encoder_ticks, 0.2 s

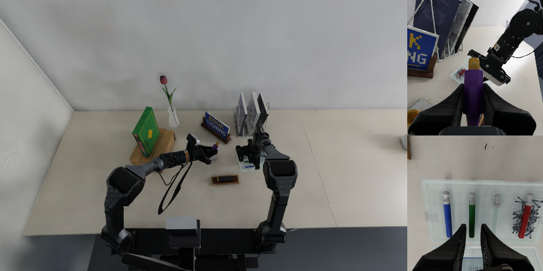R joints 0 119 -75 2 50 -97, 381 -295 21, 1 -1 -100, 99 11 1, 19. L joints -34 115 -62 55 -42 -63, 364 -87 163, 35 -88 -30, -77 -46 45, 22. Camera -100 -24 1043, 53 -2 -85, -2 -100 1
2051,3400,1200,2067,2614,940,19,1658,3352,1339,2670,1569,1331,22

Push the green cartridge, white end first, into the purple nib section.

2056,3412,1200,2064,2613,944,20,1658,3352,1339,2670,1569,1331,0
